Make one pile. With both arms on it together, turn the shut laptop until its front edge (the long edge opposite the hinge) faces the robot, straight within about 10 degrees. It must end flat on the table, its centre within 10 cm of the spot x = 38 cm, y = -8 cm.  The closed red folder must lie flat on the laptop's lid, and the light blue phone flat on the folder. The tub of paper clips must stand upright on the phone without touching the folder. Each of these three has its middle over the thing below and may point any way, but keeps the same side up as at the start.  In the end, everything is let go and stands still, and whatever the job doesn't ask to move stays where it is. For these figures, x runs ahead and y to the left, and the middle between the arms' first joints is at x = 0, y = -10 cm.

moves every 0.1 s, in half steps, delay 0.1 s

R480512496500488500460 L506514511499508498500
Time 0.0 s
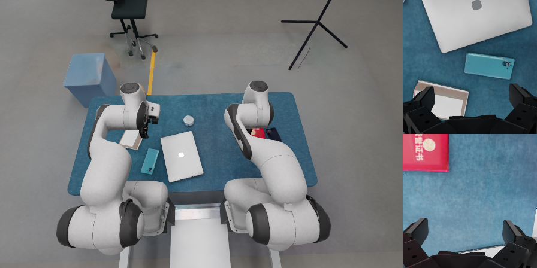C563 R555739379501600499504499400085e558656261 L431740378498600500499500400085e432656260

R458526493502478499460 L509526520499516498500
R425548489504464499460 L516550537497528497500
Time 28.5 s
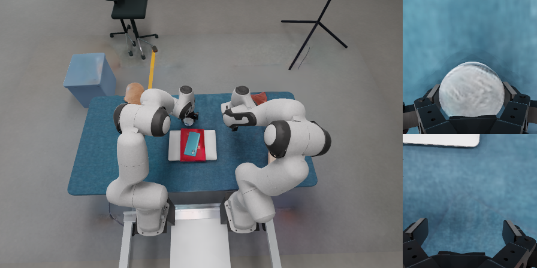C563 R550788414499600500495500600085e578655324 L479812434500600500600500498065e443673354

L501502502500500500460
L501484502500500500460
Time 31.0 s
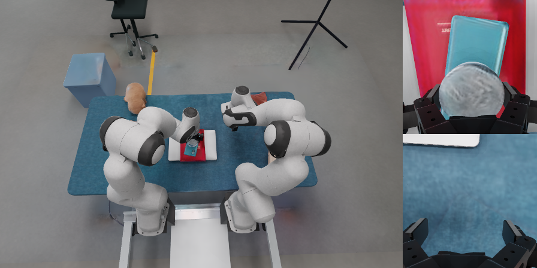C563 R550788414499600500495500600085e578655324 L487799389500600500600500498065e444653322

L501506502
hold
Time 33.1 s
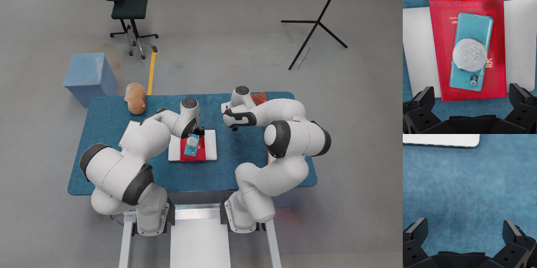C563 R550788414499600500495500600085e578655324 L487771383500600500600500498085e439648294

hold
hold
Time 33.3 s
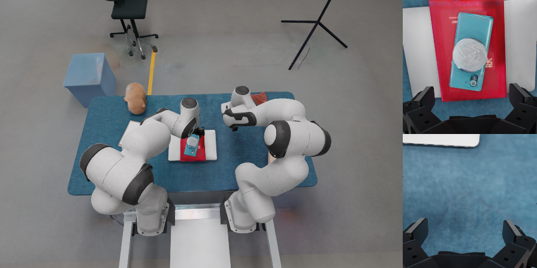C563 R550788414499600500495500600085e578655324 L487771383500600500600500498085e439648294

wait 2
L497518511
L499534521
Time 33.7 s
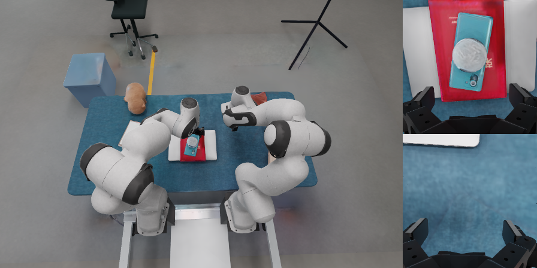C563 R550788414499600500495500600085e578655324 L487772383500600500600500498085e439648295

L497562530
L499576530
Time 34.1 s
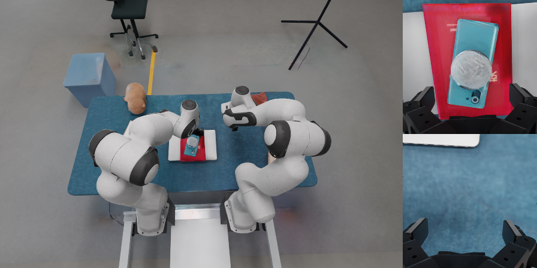C563 R550788414499600500495500600085e578655324 L486785388500600499600500498085e441649308

L501514508
hold
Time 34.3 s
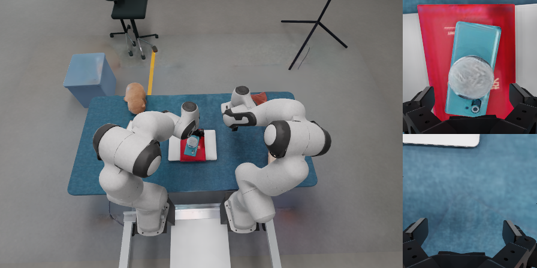C563 R550788414499600500495500600085e578655324 L486788390500600499600500498085e442650313

hold
hold
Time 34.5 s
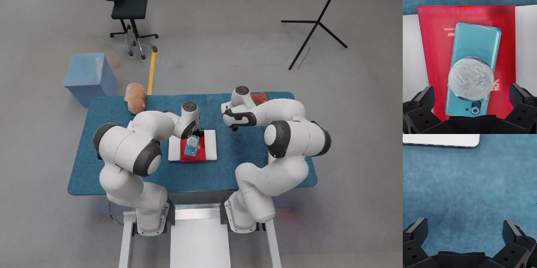C563 R550788414499600500495500600085e578655324 L487789390500600499600500498085e442650313

hold
hold
hold
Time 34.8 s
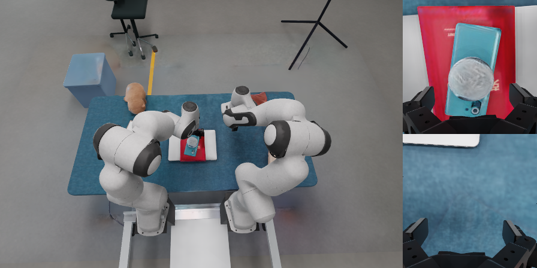C563 R550788414499600500495500600085e578655324 L487788390500600500600500498085e442650313

hold
hold
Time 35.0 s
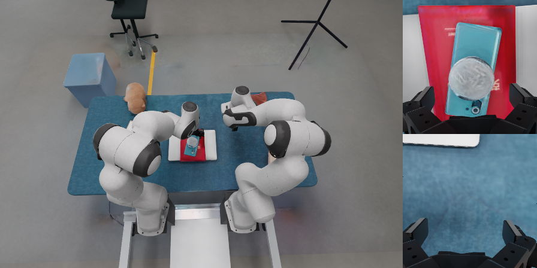C563 R550788414499600500495500600085e578655324 L486788390500600500600500498085e442650313

hold
hold
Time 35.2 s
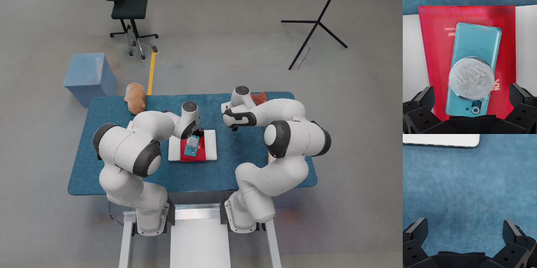C563 R550788414499600500495500600085e578655324 L486788390500600500600500498085e442650313

hold
hold
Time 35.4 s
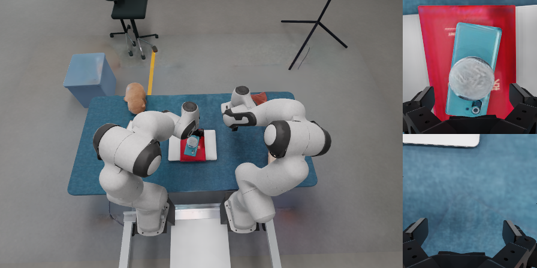C563 R550788414499600500495500600085e578655324 L486788390500600500600500498085e442650313

hold
hold
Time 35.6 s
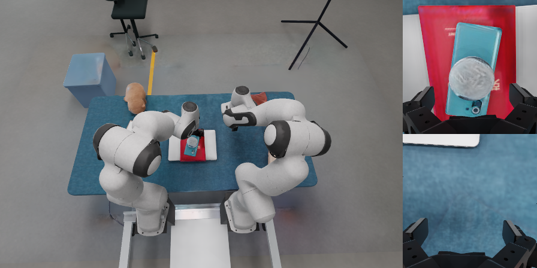C563 R550788414499600500495500600085e578655324 L486788390500600500600500498085e442650313

done
